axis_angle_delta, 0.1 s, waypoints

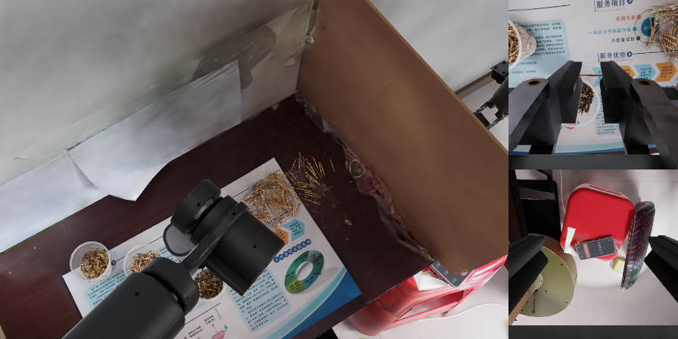R 398 -419 129, 0 1 -100, 0 -100 -1, 78. L 464 84 101, 10 -1 -99, -9 -100 0, 16. Camera 266 117 972, 29 -18 -94, -51 -86 0

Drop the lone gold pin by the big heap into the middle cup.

right position: 0.0 0.0 0.0; rotation: 0.19 -0.48 -0.85 0.1
left position: -1.1 1.1 0.4; rotation: 0.15 0.92 0.35 2.8; gripper: 1.4
